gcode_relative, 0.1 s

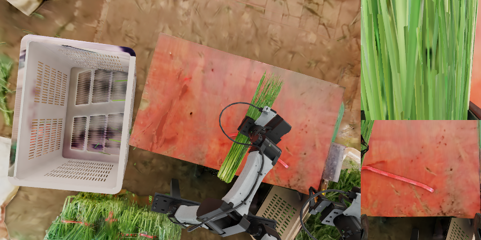R 270 -225 317, 49 1 -87, 0 -100 -1, 98. L 436 -24 86, 32 -8 -95, -23 -97 0, 64. Camera 387 312 953, -1 -6 -100, 25 -97 5

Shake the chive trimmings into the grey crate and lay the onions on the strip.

T2 G91 G1 X4.1 Y-14.4 Z-1.7 A0.0 B0.0 C0.0 S53.2
